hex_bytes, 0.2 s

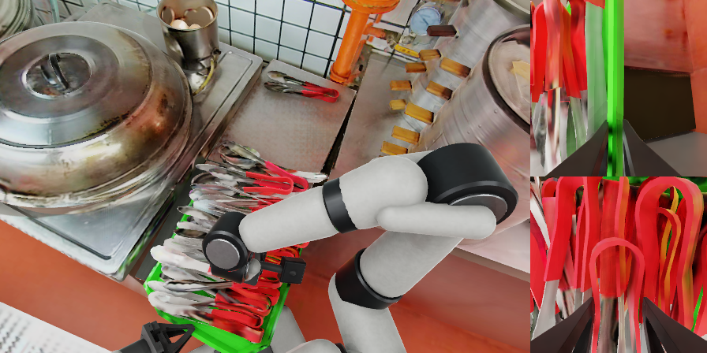R 27 660 220, 25 78 58, -18 62 -76, 38. L -110 772 57, 77 44 47, -23 87 -45, 10. Base. Camera 764, 6 87 49, 100 -7 0

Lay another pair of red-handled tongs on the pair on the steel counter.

7FF7EE80C7FD7FD81AFFF800800800800800800FFF800800800
